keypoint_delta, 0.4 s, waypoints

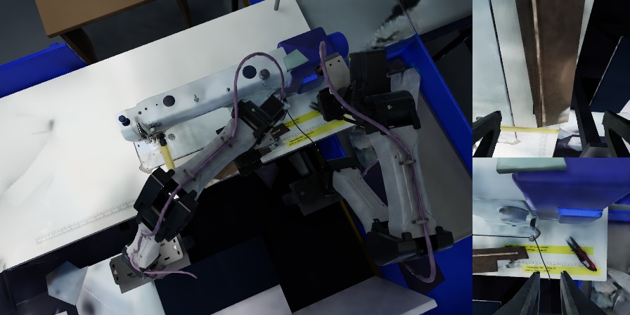R 217 718 287, -21 87 44, 90 0 43, 17. L 0 845 166, -16 98 -9, 48 0 -87, 89. Camera 945, 0 98 18, 100 0 0

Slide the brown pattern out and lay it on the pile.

R499501500505500502497500498 L495442489500500494496500502
